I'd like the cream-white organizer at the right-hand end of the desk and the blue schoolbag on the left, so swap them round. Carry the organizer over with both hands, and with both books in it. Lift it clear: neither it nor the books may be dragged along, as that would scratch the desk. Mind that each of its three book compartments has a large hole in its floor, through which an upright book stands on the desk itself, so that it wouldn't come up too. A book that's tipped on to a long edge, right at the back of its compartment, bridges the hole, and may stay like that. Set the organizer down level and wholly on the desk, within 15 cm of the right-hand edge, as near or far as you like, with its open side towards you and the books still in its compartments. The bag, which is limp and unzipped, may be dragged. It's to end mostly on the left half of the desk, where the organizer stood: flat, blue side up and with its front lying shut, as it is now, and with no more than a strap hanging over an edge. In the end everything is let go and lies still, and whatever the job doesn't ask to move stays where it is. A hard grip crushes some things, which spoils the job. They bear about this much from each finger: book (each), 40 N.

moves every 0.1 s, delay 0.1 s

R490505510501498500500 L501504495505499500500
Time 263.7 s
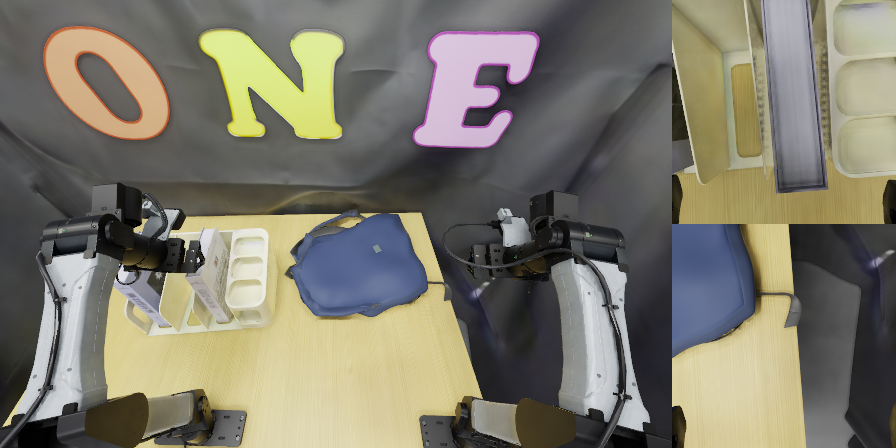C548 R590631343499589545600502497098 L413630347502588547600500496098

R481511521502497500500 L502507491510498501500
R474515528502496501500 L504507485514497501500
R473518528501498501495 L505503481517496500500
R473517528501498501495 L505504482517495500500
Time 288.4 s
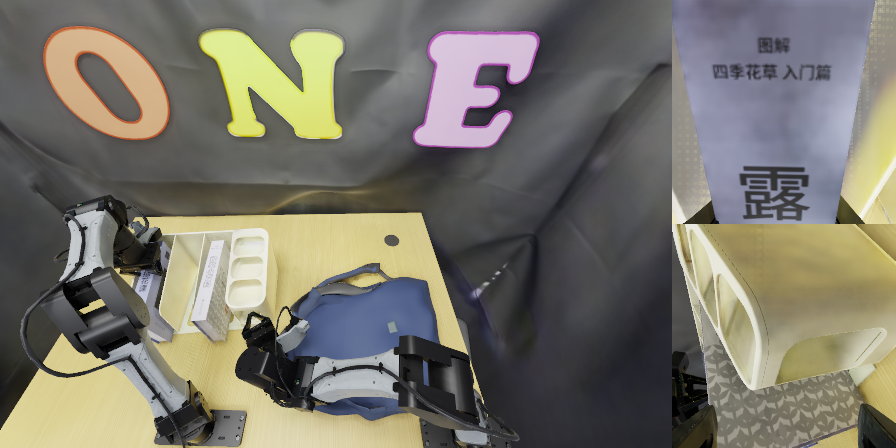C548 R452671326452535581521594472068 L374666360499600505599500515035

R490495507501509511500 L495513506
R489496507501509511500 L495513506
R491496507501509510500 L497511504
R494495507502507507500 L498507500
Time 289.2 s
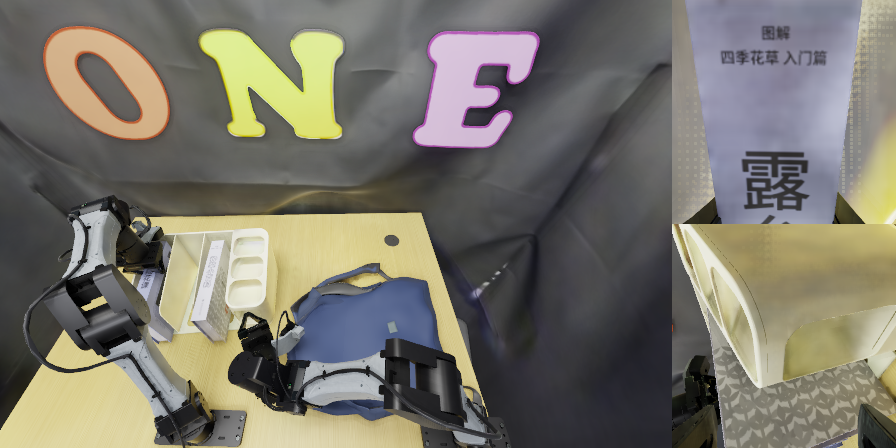C548 R448671326453530583508595470068 L373668363499600507599500515035

R500497506502504502500 L500504497
R500498505501503501500 L500504497
R501499503 L500504498
R500499502 L500503498
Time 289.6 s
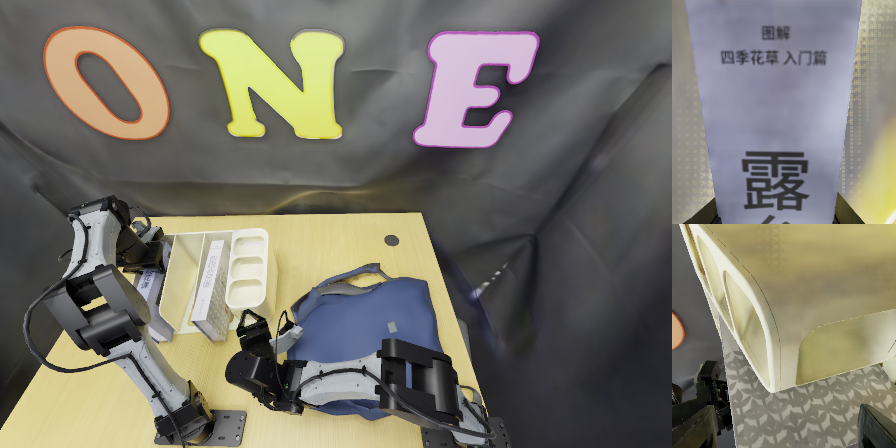C548 R448670327456527585505596472068 L373668363499600507599500515035

L500503498
L500503498
L500504498
L500504498
L500503498499501499514
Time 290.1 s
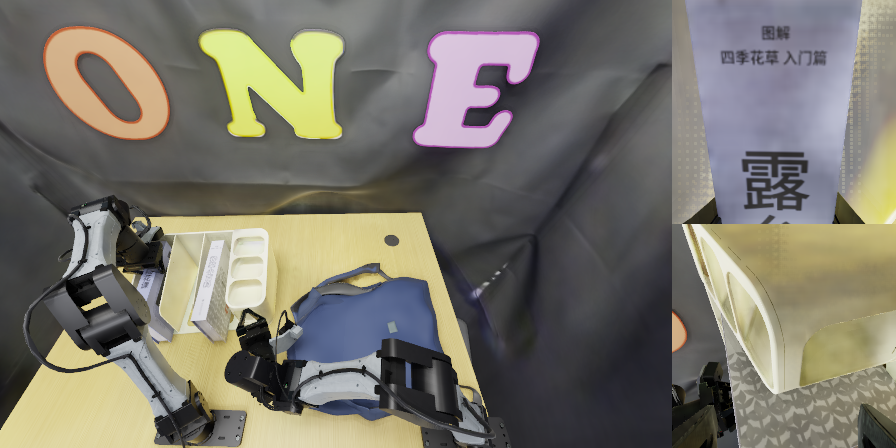C548 R448669328456527586504596472068 L373668363499600507599500515035

L500503498499501499513
L500502498499500499508
L501494497
L501492498
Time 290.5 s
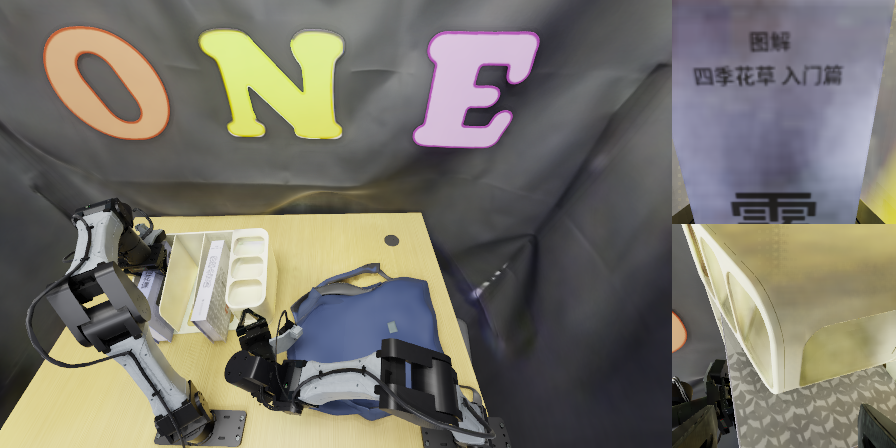C548 R448670328456527586504596472068 L373671363501600504599499513048

L501492498
L501471494508499502500
L501449490513499502500
L498447481521500504500
L497454477526501504500
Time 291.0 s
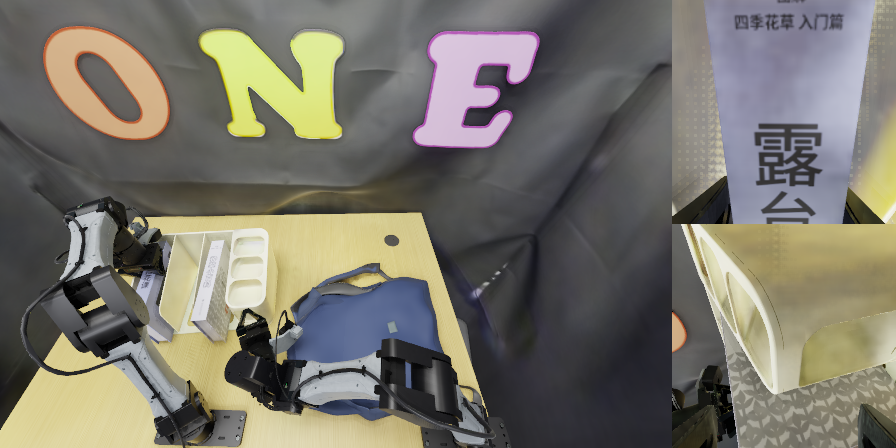C548 R448670328456527586505596472068 L372665360499600509599500515048

L499472471527503503500
L502487469525504501500
L504494470525506500494
L505493471525507500494
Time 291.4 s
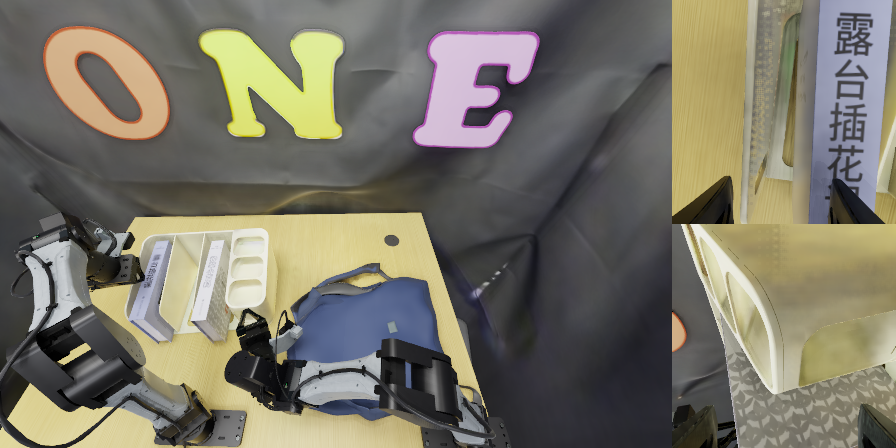C548 R448670327456527586505596472068 L368657349492593535598502518046

L505491473527508501494
L505489475528508502500
L506491477528509503500
L506491479529509503500
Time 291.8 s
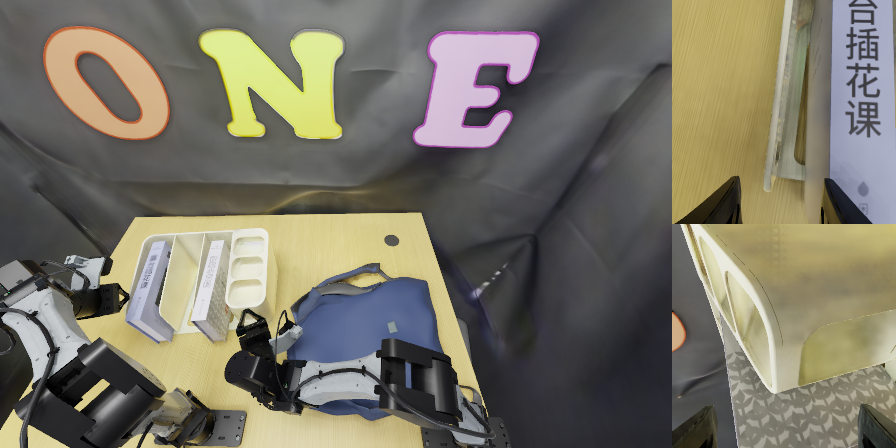C548 R447670327456527585505596472068 L366657337490582557598500519040

L507494483530510504500
L506496486530510504500
L507500490531511505495
L506502493531510506495
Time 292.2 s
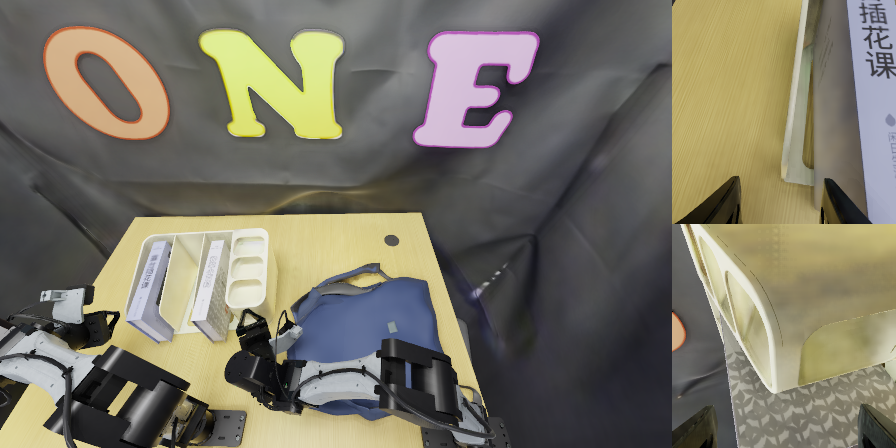C548 R447670327456527585505596472068 L364660327488565575598497518039

L507505497530509506500
L508505500528509505500
L508505502524508503500
L507500503518507501500
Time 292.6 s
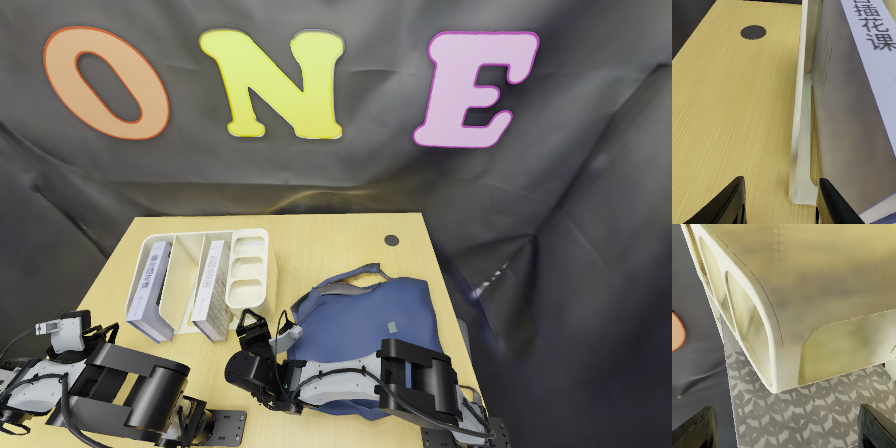C548 R447670327456527585505596472068 L363665323488544589599499513035

L506498503516506501500
L504499502514504502500
L504502501513504500500
L505502500512503499500
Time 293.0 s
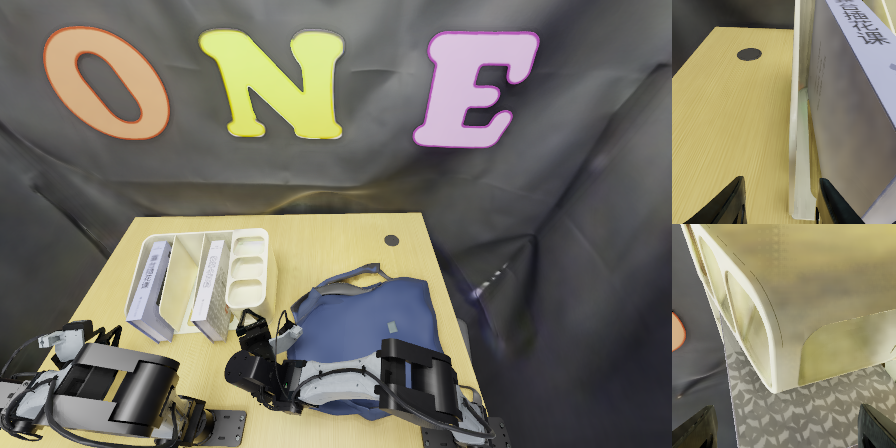C548 R447670327456527585505596472068 L363668323490532594599501511035

L503501500512503499500
L504501500512503499500
L504502500512503498500
L504499500510503498500
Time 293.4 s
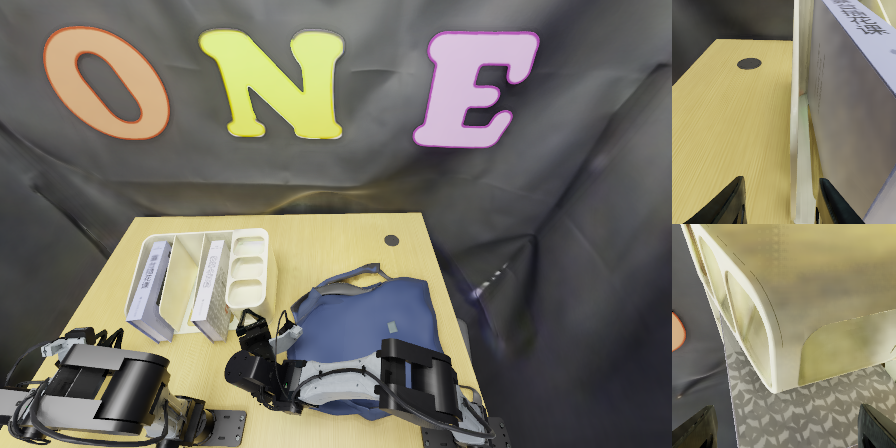C548 R447670327456527585505596472068 L363670322490525596599502510035

L505497501508503496500
L504494501506502498500
L503494501505502498500
L503495501505502498500
